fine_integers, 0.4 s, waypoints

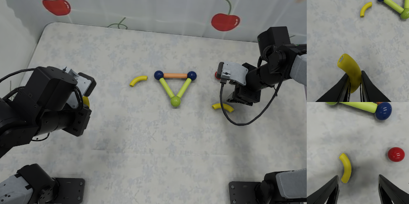R 298 -231 84, 14 34 -93, 97 -25 6, 60. L 189 190 172, 45 -19 -88, -40 -92 -1, 17. Camera -11 2 696, 40 2 -92, 2 -100 -1
29788,-23098,8432,-22970,-18050,-4785,5969,18915,19009,17245,28898,-6053,7480,1739

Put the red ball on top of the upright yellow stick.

34399,-23437,7515,-28348,-10219,-5502,6010,18923,19021,17241,28905,-6042,7486,0
